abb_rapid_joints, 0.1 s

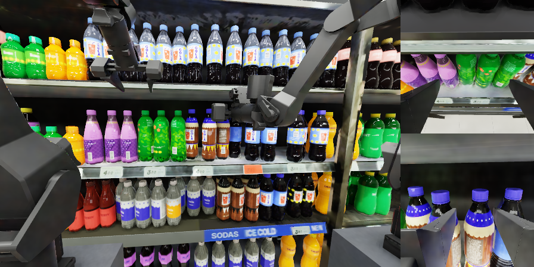R joints 28 94 36 62 17 -1, 422 -80 216, 98 19 6, 19 -98 0, 46. L joints -1 69 73 -44 -1 0, 352 250 287, 77 1 -64, 1 -100 0, 86. Camera -134 77 194, 99 -8 -11, -8 -100 1
T_ROB_R: MoveAbsJ [28.1,94.4,35.8,62.2,17.1,-1.3], vmax, fine, tool0;
T_ROB_R: g_MoveTo 45.7;
T_ROB_L: MoveAbsJ [-0.6,69.3,73.2,-43.6,-0.8,-0.3], vmax, fine, tool0;
T_ROB_L: g_MoveTo 86.0;

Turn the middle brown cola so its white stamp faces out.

T_ROB_R: MoveAbsJ [35.1,99.4,41.7,61.7,23.6,-1.4], vmax, fine, tool0;
T_ROB_R: g_MoveTo 46.8;
